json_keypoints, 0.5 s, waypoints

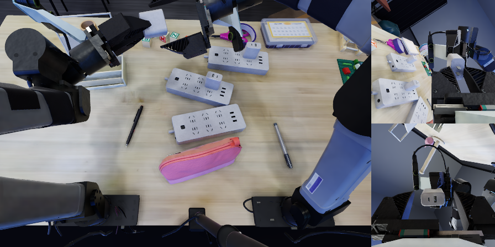R 379 91 237, -11 93 -36, -82 -29 -50, 88. L 364 127 251, 59 -80 14, -47 -20 86, 28. Camera 16 41 522, 40 -2 -91, 1 -100 3
{"right": {"points": [392.3, -20.5, 280.1, 423.5, 106.2, 263.8, 335.3, 75.1, 210.0]}, "left": {"points": [293.3, 223.3, 233.8, 352.4, 122.8, 271.1, 374.9, 132.2, 230.1]}}

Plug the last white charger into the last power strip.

{"right": {"points": [390.0, -18.6, 286.0, 420.5, 108.6, 271.8, 334.2, 77.4, 215.5]}, "left": {"points": [292.6, 222.8, 233.3, 355.5, 123.9, 263.9, 370.9, 130.5, 236.1]}}
